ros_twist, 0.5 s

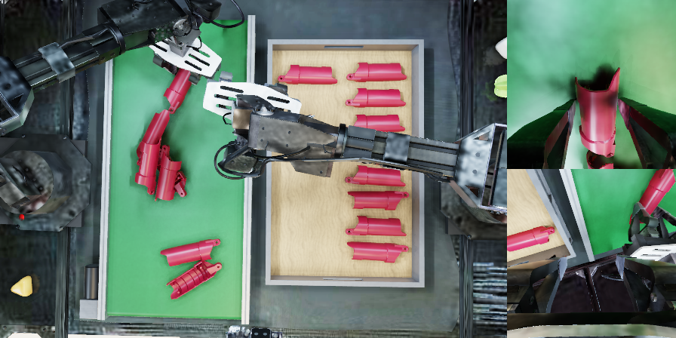R 179 30 166, 46 13 -88, 17 96 23, 58. L 226 167 52, -15 7 -99, -46 -89 1, 38. Camera 10 -1 885, 3 3 -100, 2 -100 -3

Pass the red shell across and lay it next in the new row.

right_twist: {linear: {x: -0.019, y: 0.025, z: 0.015}, angular: {x: -0.01, y: -0.08, z: 0.21}}
right_gripper: {position: 0.059}
left_twist: {linear: {x: -0.011, y: -0.047, z: 0.107}, angular: {x: 0.11, y: -0.07, z: 0.19}}
left_gripper: {position: 0.000}
